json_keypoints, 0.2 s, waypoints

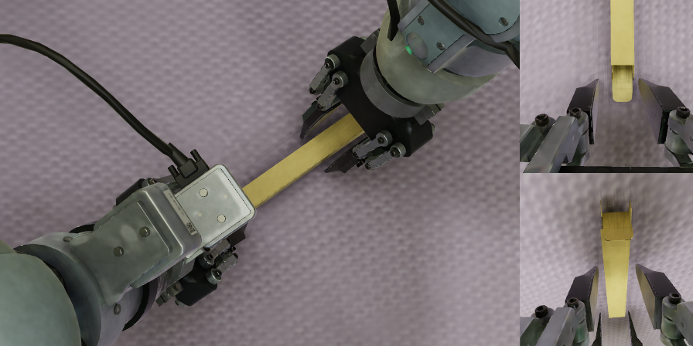R 386 -46 18, -25 34 -91, -81 -59 1, 33. L 336 30 20, 27 -37 -89, -81 -58 -1, 33. Camera 302 3 706, 9 0 -100, 0 -100 0
{"right": {"points": [416.5, -86.4, 127.1, 407.5, -30.2, 18.2, 364.6, -61.3, 18.6]}, "left": {"points": [303.7, 74.7, 126.1, 315.0, 14.6, 19.5, 357.9, 45.4, 19.8]}}

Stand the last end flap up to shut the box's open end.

{"right": {"points": [417.1, -86.9, 127.6, 408.8, -30.4, 18.6, 364.8, -62.2, 19.0]}, "left": {"points": [297.7, 79.8, 126.4, 308.5, 18.3, 20.4, 352.3, 49.6, 20.4]}}
